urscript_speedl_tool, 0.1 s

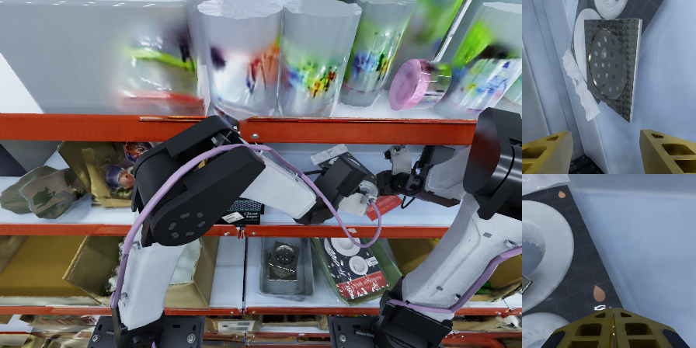R 375 530 501, -9 63 77, 99 -1 12, 0. L 195 482 431, 36 53 77, -22 85 -48, 44. Camera 874, 1 72 70, 100 -2 0

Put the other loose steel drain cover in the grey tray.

speedl(in_tool([0.000, 0.000, 0.000, 0.00, 0.00, 0.00]), a=5) # right
rq_move(255) # right
speedl(in_tool([0.003, 0.000, 0.004, 0.00, 0.00, 0.00]), a=5) # left
rq_move(133) # left
